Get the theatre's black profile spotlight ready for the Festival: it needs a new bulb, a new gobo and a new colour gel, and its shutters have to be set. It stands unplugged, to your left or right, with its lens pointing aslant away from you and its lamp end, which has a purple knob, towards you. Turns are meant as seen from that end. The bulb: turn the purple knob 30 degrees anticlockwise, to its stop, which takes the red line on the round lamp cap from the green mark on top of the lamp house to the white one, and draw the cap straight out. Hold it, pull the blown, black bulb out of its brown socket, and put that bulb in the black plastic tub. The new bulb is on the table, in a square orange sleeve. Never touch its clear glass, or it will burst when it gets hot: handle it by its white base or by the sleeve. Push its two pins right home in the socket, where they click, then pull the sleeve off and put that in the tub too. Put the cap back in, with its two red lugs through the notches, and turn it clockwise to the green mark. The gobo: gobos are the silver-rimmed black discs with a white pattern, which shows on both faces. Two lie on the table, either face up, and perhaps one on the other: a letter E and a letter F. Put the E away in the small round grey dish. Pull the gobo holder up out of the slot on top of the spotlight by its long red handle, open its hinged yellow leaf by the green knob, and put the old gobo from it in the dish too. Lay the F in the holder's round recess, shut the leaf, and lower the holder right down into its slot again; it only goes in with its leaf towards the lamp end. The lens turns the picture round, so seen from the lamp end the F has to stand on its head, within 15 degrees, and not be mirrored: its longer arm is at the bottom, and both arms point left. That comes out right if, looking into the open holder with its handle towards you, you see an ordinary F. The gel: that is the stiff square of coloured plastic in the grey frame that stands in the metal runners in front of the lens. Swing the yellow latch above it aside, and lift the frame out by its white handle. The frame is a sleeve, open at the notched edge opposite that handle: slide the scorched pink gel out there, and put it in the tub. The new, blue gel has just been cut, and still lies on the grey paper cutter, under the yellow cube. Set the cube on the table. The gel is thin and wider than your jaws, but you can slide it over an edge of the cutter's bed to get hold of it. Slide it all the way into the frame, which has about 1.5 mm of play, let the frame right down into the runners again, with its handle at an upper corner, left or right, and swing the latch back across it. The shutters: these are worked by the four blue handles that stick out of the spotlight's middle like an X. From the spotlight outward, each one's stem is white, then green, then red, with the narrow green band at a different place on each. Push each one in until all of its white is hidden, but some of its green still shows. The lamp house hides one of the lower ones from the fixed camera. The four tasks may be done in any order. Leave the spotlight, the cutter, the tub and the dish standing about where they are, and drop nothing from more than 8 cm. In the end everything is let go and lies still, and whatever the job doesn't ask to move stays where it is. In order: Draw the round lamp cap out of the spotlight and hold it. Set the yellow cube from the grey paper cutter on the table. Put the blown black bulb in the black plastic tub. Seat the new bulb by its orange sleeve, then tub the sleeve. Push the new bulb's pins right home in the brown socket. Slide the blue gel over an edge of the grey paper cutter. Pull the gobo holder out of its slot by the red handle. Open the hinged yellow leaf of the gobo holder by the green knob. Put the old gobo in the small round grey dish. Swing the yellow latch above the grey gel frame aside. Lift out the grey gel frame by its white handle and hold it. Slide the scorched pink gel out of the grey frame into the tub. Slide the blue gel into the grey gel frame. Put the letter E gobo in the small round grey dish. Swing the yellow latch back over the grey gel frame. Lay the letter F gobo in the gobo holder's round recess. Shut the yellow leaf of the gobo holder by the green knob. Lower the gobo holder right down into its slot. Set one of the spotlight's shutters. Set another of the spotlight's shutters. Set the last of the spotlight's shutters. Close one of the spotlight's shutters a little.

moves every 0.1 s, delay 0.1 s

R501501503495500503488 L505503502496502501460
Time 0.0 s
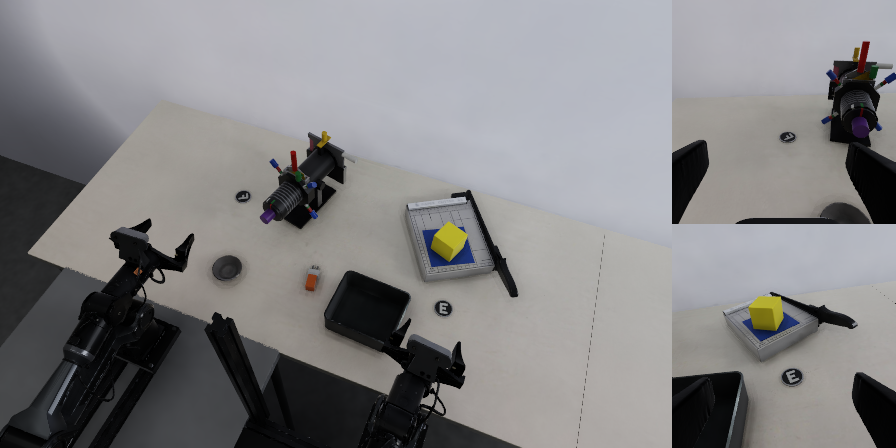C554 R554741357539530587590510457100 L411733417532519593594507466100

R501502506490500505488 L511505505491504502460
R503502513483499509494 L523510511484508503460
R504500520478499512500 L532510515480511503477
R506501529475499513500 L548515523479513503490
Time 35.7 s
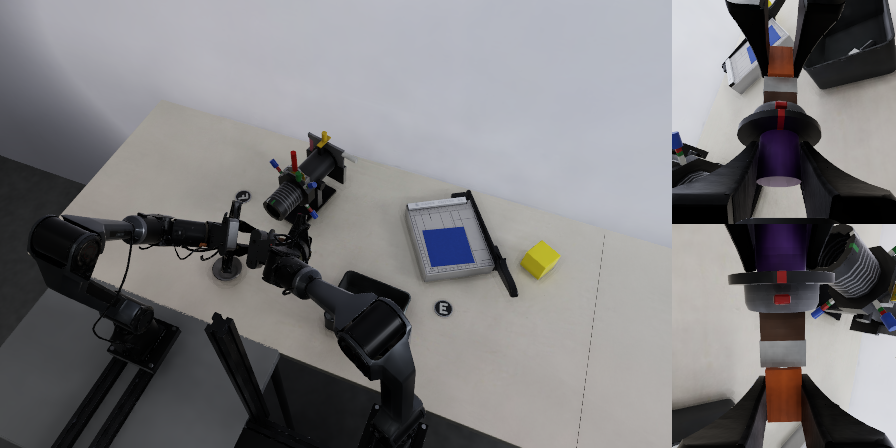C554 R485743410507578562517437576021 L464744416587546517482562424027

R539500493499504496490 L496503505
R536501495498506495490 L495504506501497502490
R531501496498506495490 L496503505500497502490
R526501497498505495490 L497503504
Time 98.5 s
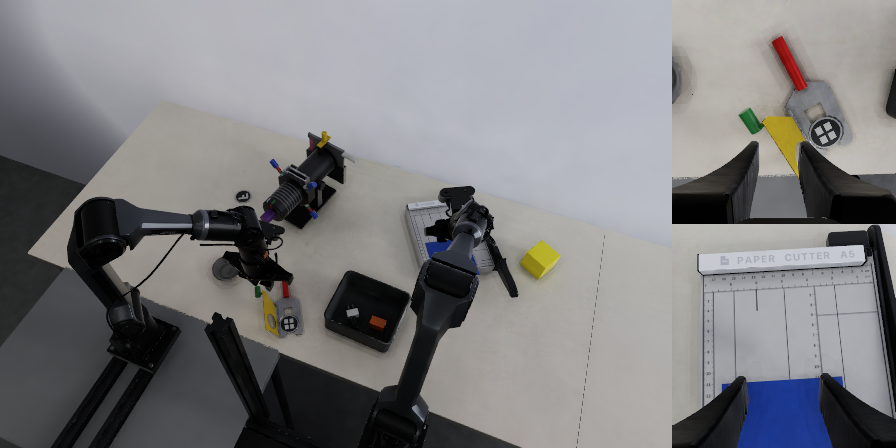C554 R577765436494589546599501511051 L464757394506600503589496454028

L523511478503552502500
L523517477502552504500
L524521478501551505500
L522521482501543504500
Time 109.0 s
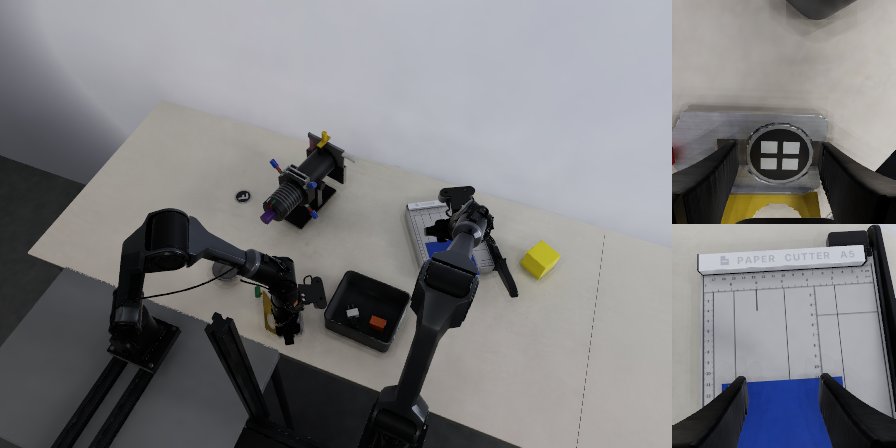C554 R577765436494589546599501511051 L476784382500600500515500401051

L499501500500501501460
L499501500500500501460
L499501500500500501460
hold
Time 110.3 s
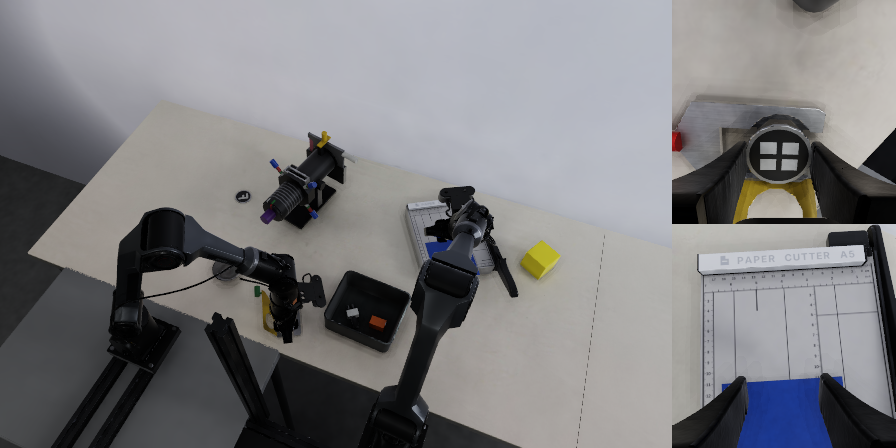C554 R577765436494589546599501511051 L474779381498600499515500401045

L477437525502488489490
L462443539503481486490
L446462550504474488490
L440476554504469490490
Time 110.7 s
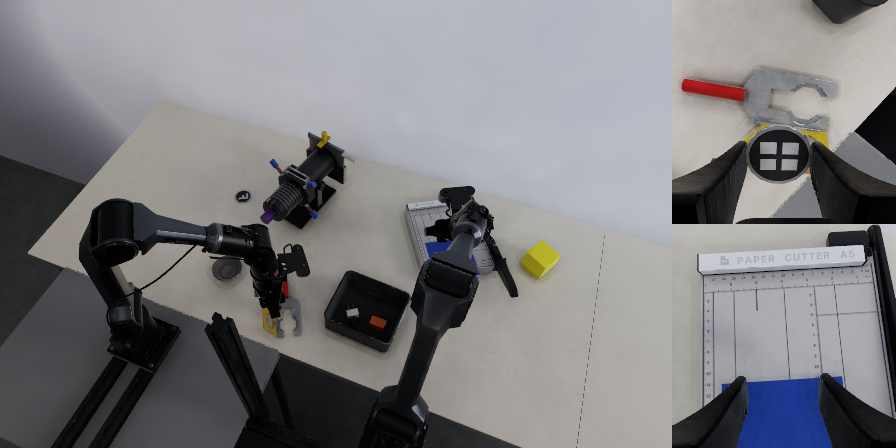C554 R577765436494589546599501511051 L466761390507600502528500404045

L439496554501466496490
L441510555500464499490
L448526549497466503490
L454536544494469505490
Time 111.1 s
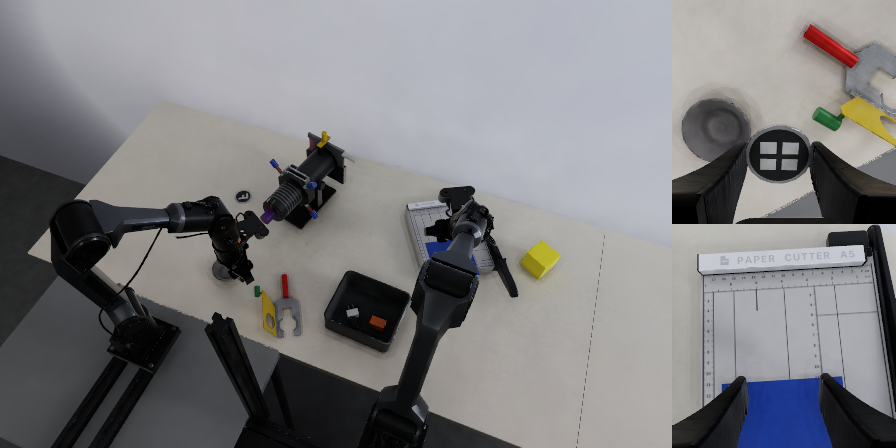C554 R577765436494589546599501511051 L445762408506600505562501421045

L471539530495478504490
L485537518497486502490
L497525508500494499490
L501515505501497498490
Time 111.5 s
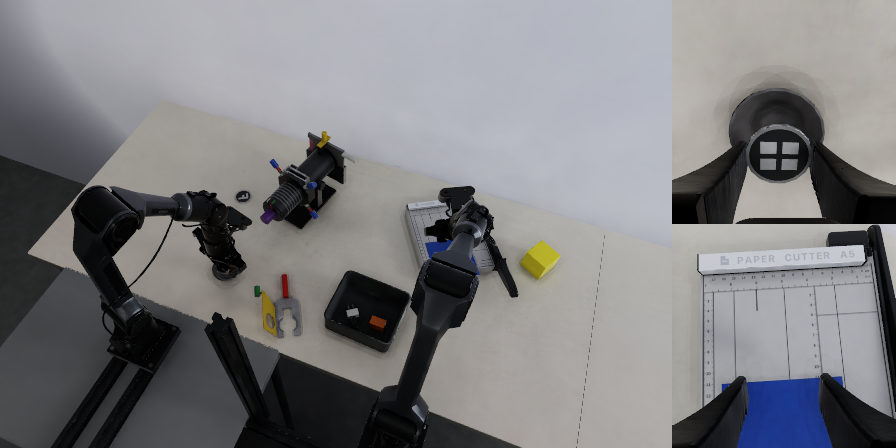C554 R577765436494589546599501511051 L434775417498600499578501437045

L502504504501498498490
L503499503501498498490
L503497502501498498490
L503496502502498498490
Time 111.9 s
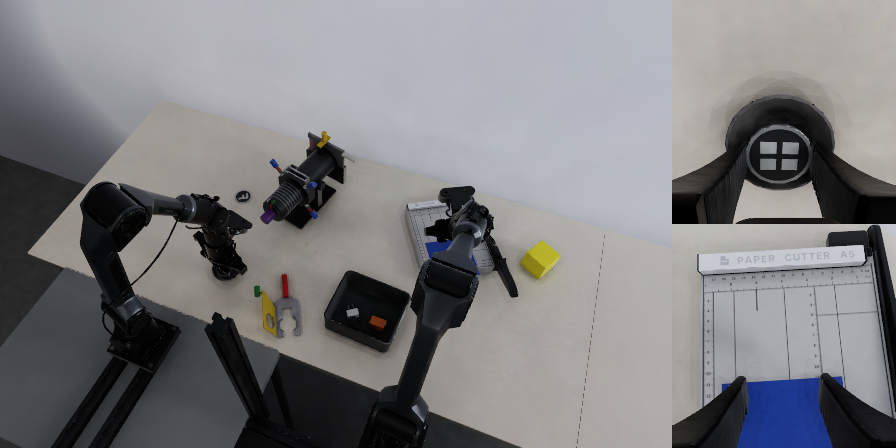C554 R577765436494589546599501511051 L434779417498600499578501438045

L503496503502498498490
L503496502501498498490
L503496502
L502497502
L502497502
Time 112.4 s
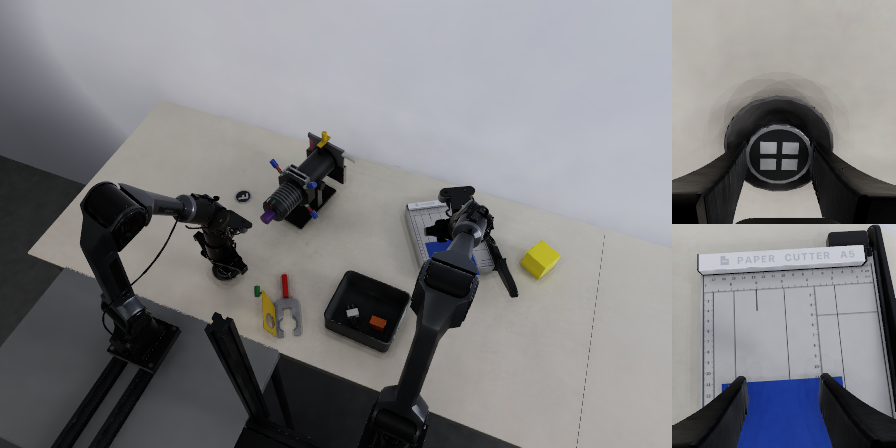C554 R577765436494589546599501511051 L434779417499600499579500439045

L502497502
L501498502
hold
hold
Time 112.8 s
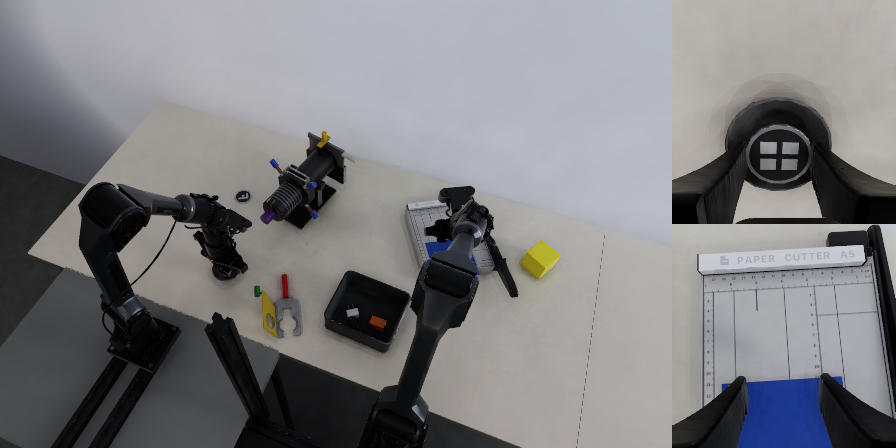C554 R577765436494589546599501511051 L434778417499600499579500439045

hold
hold
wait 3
L500500499500501500514
L500500499500501500510
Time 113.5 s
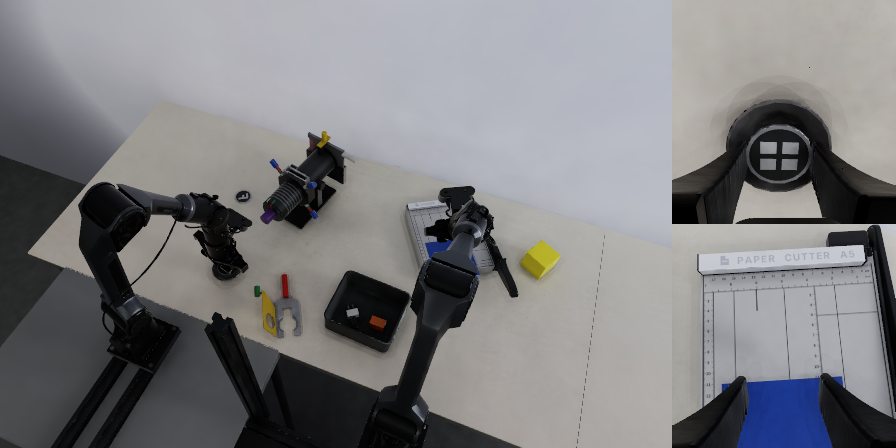C554 R577765436494589546599501511051 L435778418500600500580500439045

L500500499500500500508
hold
hold
hold
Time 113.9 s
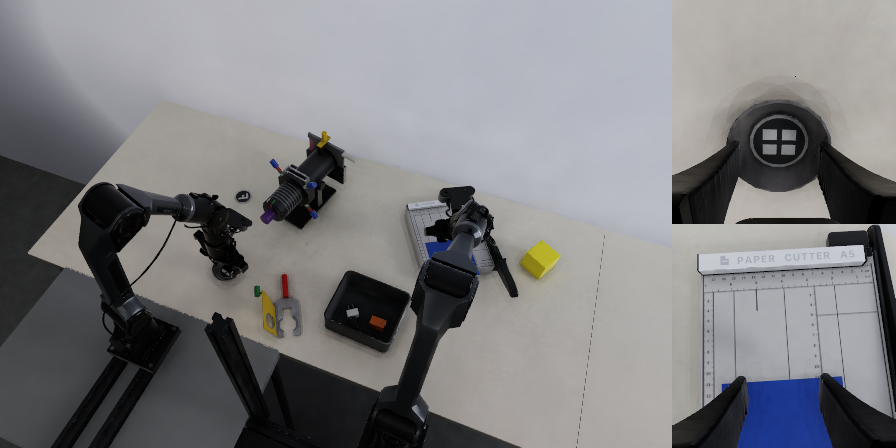C554 R577765436494589546599501511051 L435778418500600500580500439054

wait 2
L501488501501501500500
L503475503503501499500
L514458516510500497500
L523446527516499496500
L533443539522498496500
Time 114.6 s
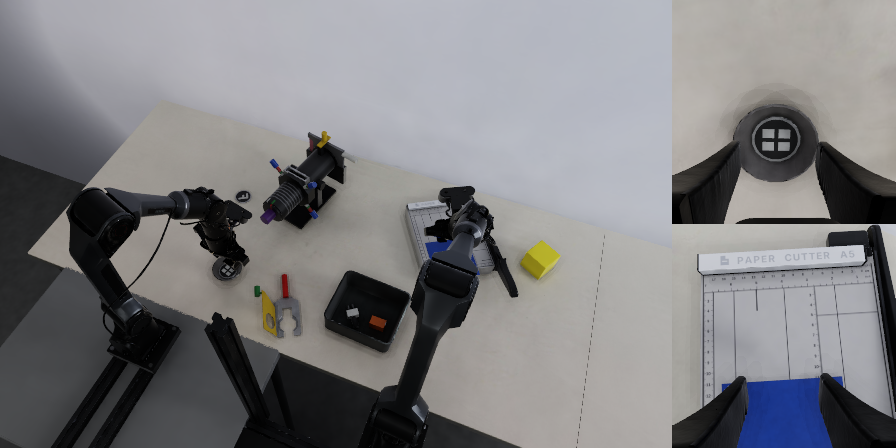C554 R577765436494589546599501511051 L438769421503600506580501440054

L538444546524496495500
L541448551525494495500
L543450553524492494500
L545455555523490494500
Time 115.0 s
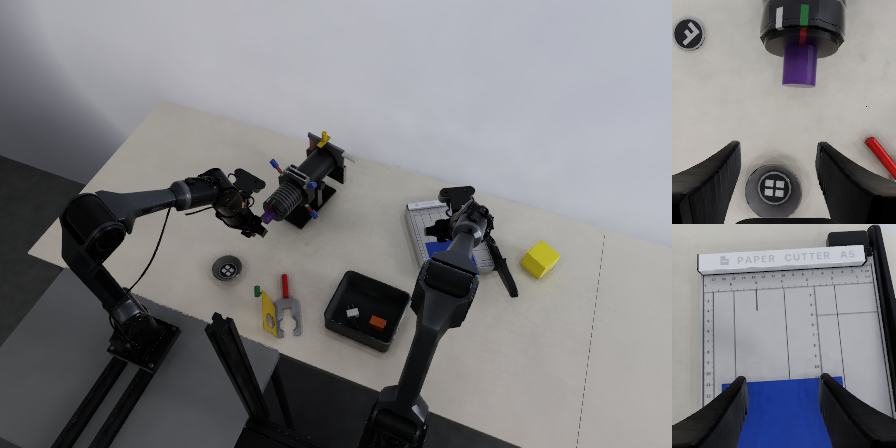C554 R577765436494589546599501511051 L451751435509594532583510445054

L546461556522488494500
L547466558522486493500
L549469559522486492500
L551474561522485490500
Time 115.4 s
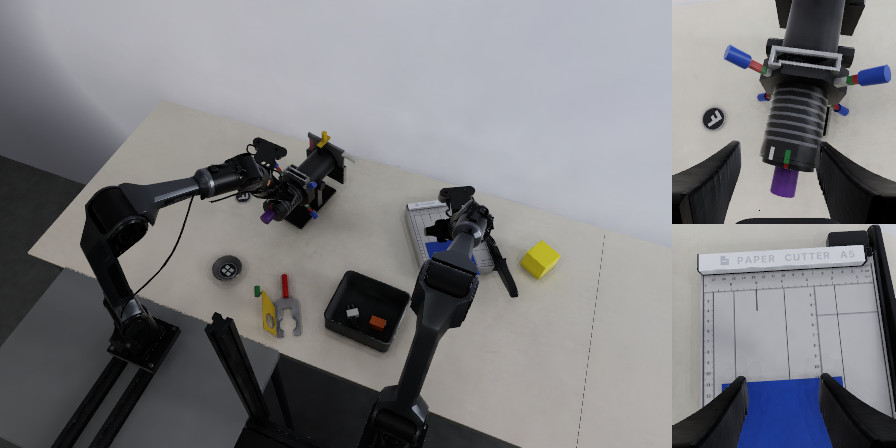C554 R577765436494589546599501511051 L467738454512583555590514460054

L552478562523485488500
L553485562523485486500
L553490562523485485500
L545496552520488487500
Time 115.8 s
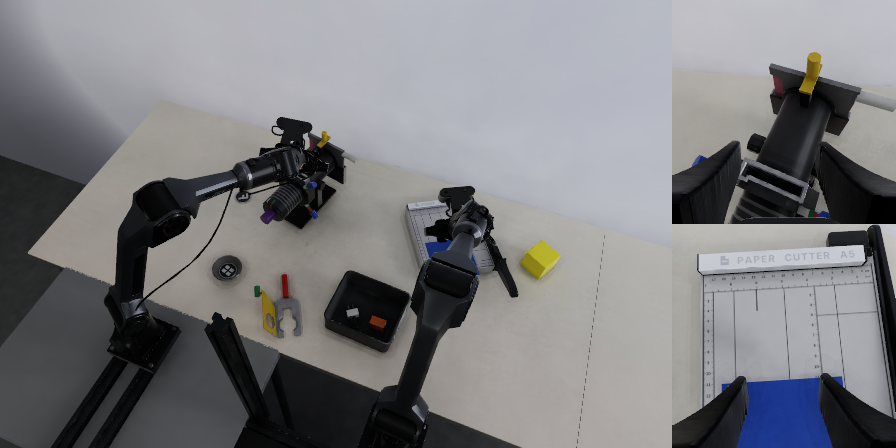C554 R577765436494589546599501511051 L485732474511565575597508478054

L535499541516490489500
L519500523510494494500
L509498511506497498500
L503497504503498500500
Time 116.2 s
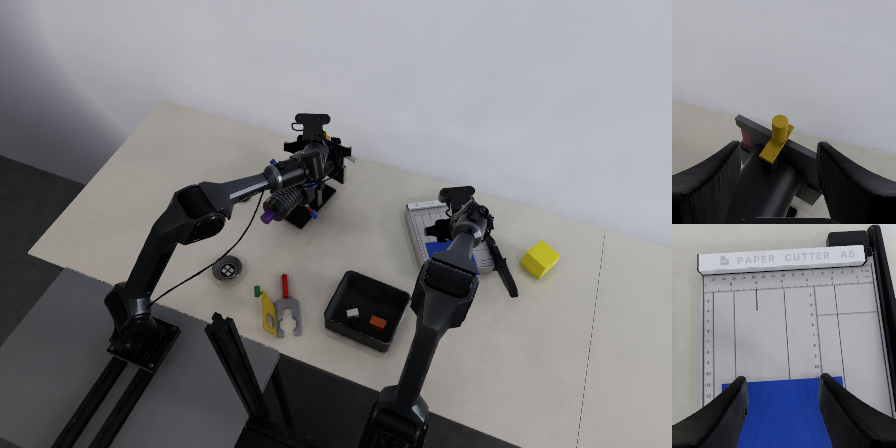C554 R577765436494589546599501511051 L496733486511552585599499488054

L501497502
L501498501
hold
hold
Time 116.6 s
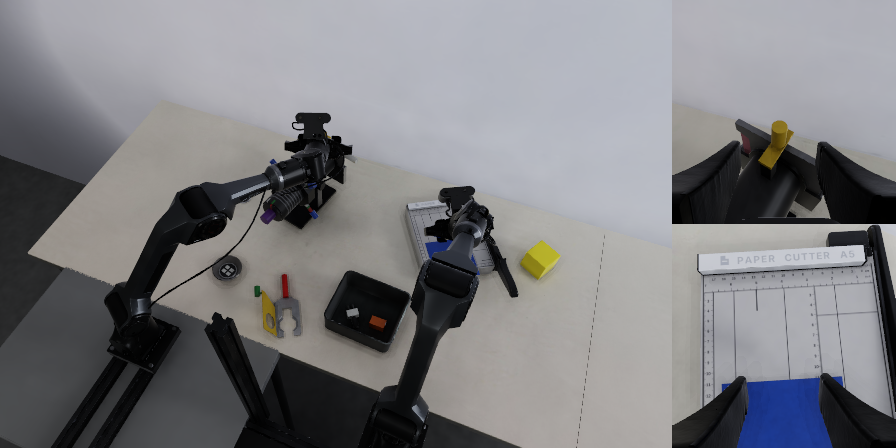C554 R577765436494589546599501511051 L496732487510551586599499489054

hold
hold
hold
hold
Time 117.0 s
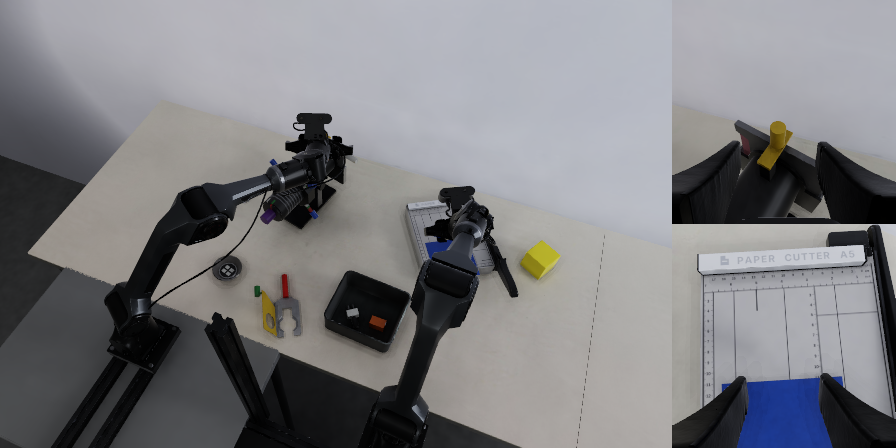C554 R577765436494589546599501511051 L496732487509550586599500489054

L500503504500500500475
L500505508500500500475
L500509515500500500486
L499513521
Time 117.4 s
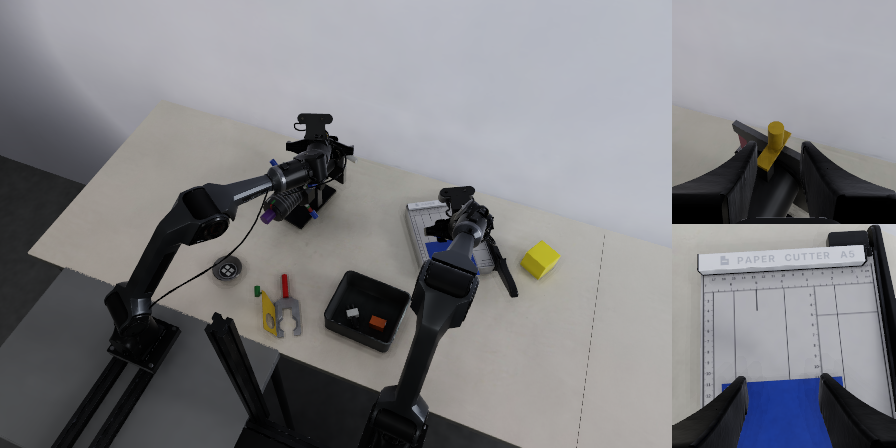C554 R577765436494589546599501511051 L497733487509550586599499490030

L495512522
L493511521
L492507516
L491504512
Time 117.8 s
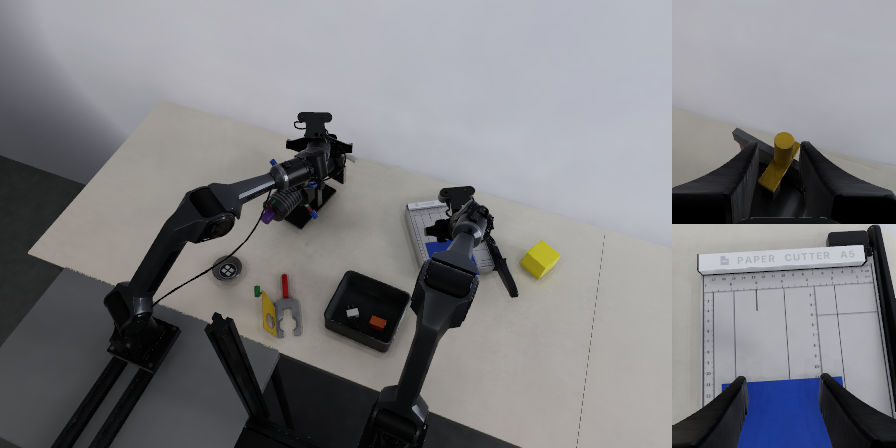C554 R577765436494589546599501511051 L496737493508549587600501491029

L490502510
L488502508
L484500507
L480499506
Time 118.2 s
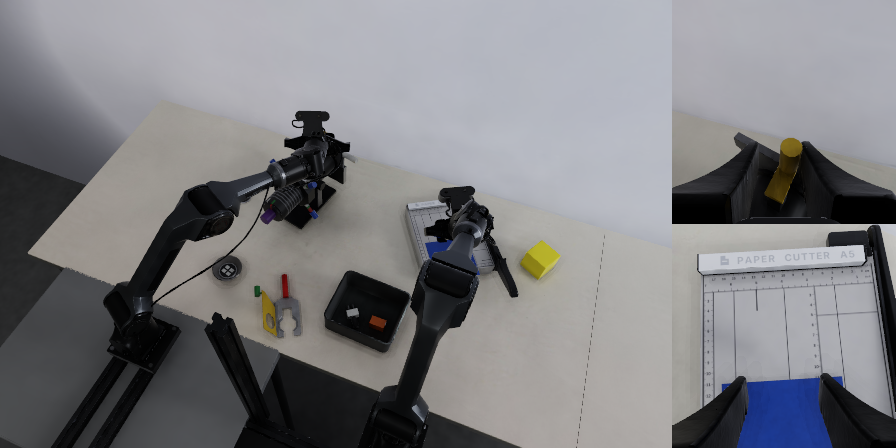C554 R577765436494589546599501511051 L495738495510550586599500488029

L480499505
L481498504
L485498504
L488498504
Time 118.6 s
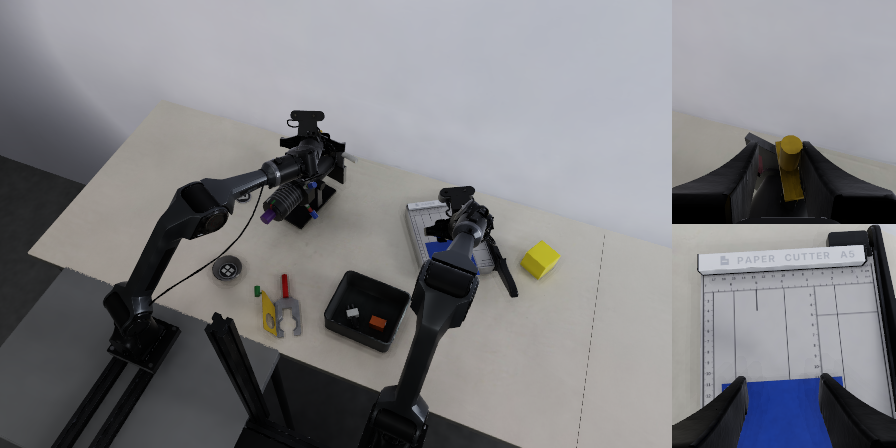C554 R577765436494589546599501511051 L492738496511550586599500488029

L490498504
L490498504
L491498504
L491498504
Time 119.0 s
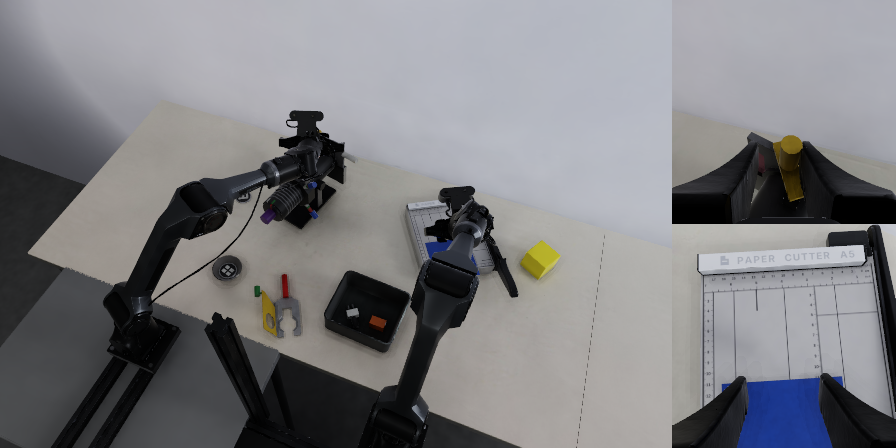C554 R577765436494589546599501511051 L492738496511550586599500488029

L492498504
L492498504
L494498503
L496498502
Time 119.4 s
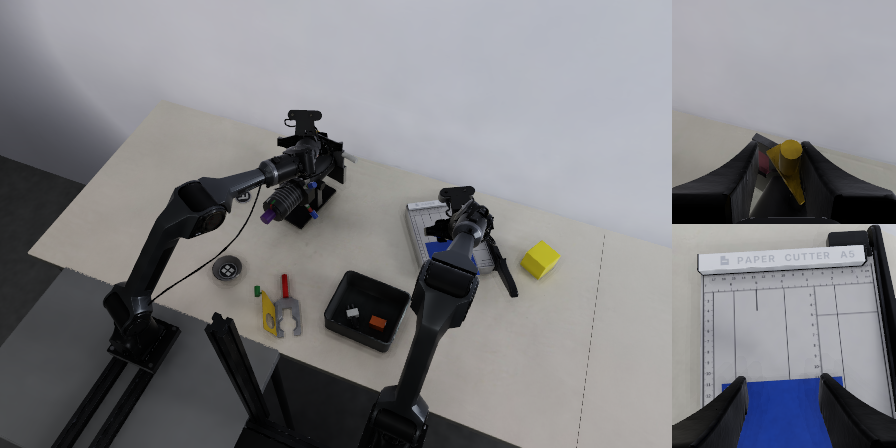C554 R577765436494589546599501511051 L490738496511550586599500488029

L498499501
L498499501
hold
hold
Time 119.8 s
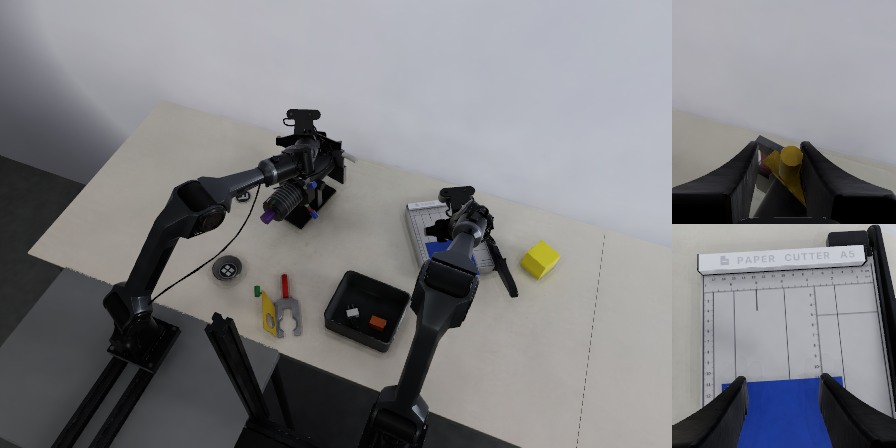C554 R577765436494589546599501511051 L490738497510550586599500488029

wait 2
L499499500500500501508
L499499500500500501508
hold
L503500499
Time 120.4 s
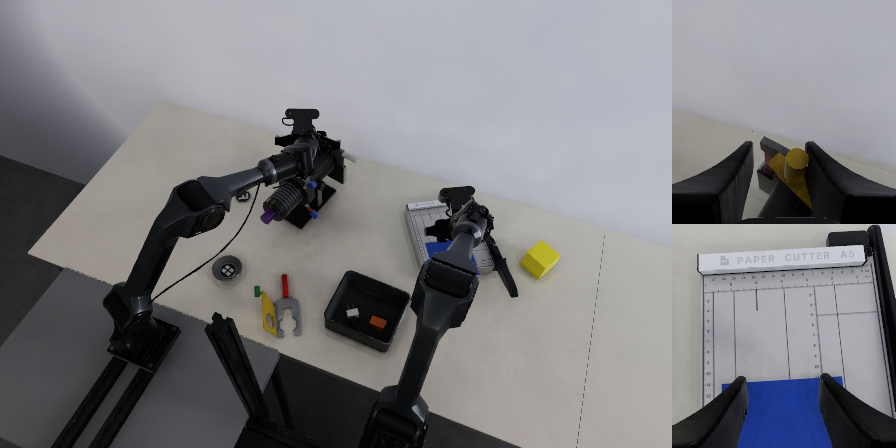C554 R577765436494589546599501511051 L489738497509550586599500489036

L503500499
L502500499
L505499498
L507499497
